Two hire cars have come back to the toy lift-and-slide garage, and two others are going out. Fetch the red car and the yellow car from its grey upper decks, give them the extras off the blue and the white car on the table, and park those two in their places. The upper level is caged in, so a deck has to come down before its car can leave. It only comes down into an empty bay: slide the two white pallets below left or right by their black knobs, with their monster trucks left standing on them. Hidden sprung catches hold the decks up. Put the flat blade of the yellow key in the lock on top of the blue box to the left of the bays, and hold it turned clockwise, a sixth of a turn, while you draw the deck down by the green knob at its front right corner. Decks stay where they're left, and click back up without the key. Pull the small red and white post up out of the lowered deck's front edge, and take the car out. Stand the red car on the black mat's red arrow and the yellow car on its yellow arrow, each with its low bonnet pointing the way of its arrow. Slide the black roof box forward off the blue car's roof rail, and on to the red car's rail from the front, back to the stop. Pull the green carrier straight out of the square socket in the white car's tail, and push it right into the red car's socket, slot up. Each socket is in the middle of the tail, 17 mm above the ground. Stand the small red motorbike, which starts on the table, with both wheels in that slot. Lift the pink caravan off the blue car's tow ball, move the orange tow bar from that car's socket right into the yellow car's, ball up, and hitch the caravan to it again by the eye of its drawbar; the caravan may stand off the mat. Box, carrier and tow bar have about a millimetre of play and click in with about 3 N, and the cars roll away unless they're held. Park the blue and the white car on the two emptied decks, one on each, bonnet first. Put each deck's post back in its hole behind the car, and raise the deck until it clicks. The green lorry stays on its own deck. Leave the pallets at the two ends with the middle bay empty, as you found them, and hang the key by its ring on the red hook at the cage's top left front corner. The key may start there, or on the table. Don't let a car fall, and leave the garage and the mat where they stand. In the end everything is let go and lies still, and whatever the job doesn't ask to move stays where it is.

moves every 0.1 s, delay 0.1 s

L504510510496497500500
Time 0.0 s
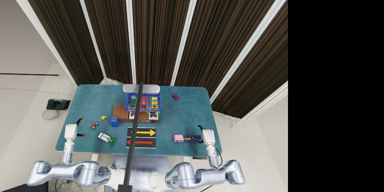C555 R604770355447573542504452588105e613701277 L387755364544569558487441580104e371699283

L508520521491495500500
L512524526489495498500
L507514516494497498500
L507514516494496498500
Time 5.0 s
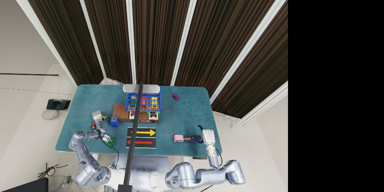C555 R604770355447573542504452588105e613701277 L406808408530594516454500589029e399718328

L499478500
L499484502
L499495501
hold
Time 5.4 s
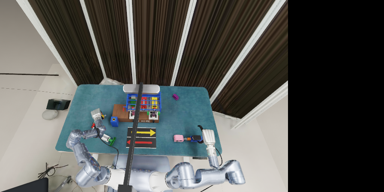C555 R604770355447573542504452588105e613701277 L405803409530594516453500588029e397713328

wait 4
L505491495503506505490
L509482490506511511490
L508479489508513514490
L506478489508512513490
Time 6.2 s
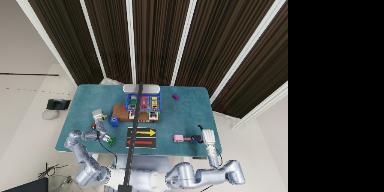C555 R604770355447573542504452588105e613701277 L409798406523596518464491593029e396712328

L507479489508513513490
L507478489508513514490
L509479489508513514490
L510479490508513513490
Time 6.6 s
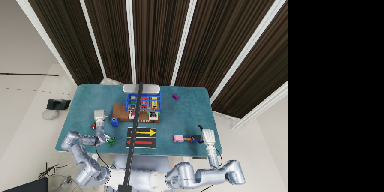C555 R604770355447573542504452588105e613701277 L413789401509596526485475596029e393711326

L511480489507513513490
L511480489508513513490
L513480490508513512490
L513481490508513512490
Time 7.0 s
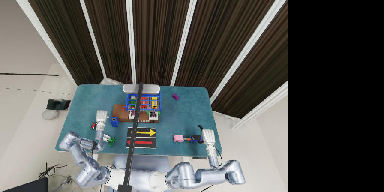C555 R604770355447573542504452588105e613701277 L418781397498593537509464593029e392711325

L515481490508513513490
L516482490508513513490
L518482490508513512490
L518482490508514512490
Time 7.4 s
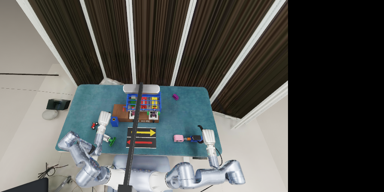C555 R604770355447573542504452588105e613701277 L424774392489587548533457584029e392710326

L520483491508514511490
L520484491508514512490
L521484491508514512490
L520484492508513512490
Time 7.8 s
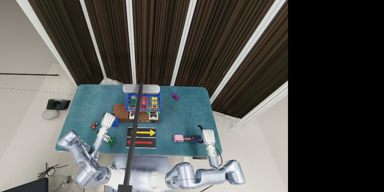C555 R604770355447573542504452588105e613701277 L432767388485578561556456570029e393708327

L520485492507513512490
L520486492507514512490
L520486493508514512490
L519487493508513512490
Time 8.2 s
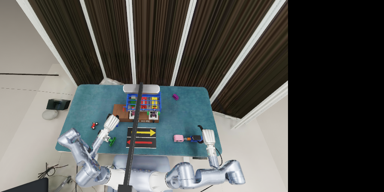C555 R604770355447573542504452588105e613701277 L440761385485568572575460553029e395705329

L519487494508513513490
L519488494508513513490
L520489495508513513490
L520490495508513513490
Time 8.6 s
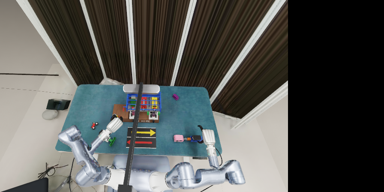C555 R604770355447573542504452588105e613701277 L448755382488556582590470533029e397700331

L519490496508513513490
L518491496507513513490
L511495498504508508490
L510495499504507507490
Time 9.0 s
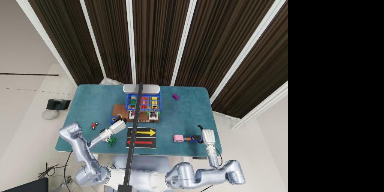C555 R604770355447573542504452588105e613701277 L455752380494545589598484515029e401693334

L511494499505508508490
L511493499505508508490
L506497499503504505490
L504498502502503503490
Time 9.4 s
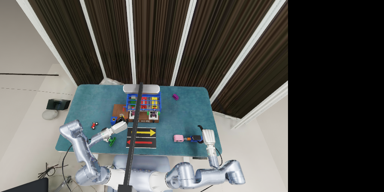C555 R604770355447573542504452588105e613701277 L459749380499539592600492504029e403689335

L504499504502503503490
L504498506503503504490
L504498506502503504490
L503498506502503503490
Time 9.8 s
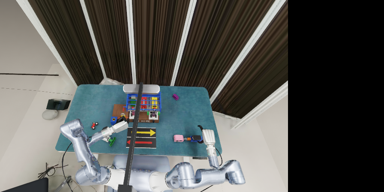C555 R604770355447573542504452588105e613701277 L461749381501536593600497500029e404687335

L503498505502503503490
L502499502
hold
hold
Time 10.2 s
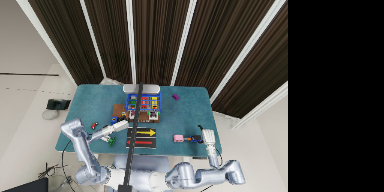C555 R604770355447573542504452588105e613701277 L462748383503534594600499497029e406686336

hold
L496501505499499500490
L494501511499499499490
L496500514
L499500514
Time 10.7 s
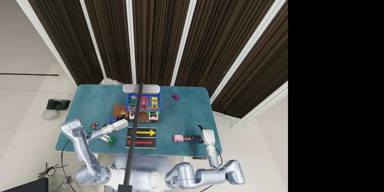C555 R604770355447573542504452588105e613701277 L461748386502535594600499498029e406686336

L501502512
L501502510
L501502507
L501502506
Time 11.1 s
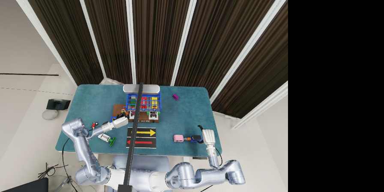C555 R604770355447573542504452588105e613701277 L461749390502535594600499498029e407687336

L501502506
L500502507
L500501506
L501502504
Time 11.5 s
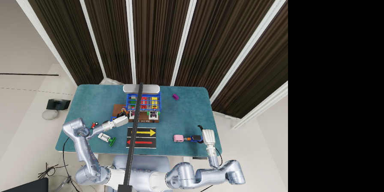C555 R604770355447573542504452588105e613701277 L461750392502535594600499498029e407688337

L501503503
L500502502
hold
hold
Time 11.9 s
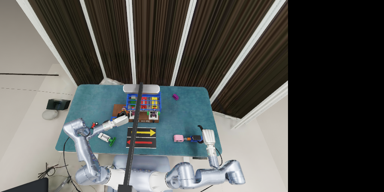C555 R604770355447573542504452588105e613701277 L461751393502535594600499498029e407689337

hold
L500500500500499499523
L500500500500499500523
L500501500499500500511
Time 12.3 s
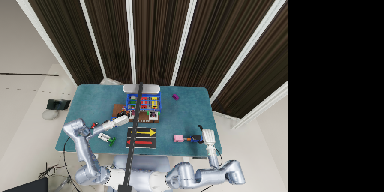C555 R604770355447573542504452588105e613701277 L461751393502535594600499498034e407689337

L500500500500500500505
hold
hold
L501496488
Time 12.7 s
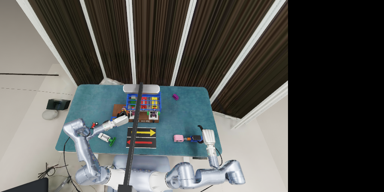C555 R604770355447573542504452588105e613701277 L461751393502535594600499499039e407689337

L501493476
L498493473494499495500
L495494476490497490500
L493495483489496488488
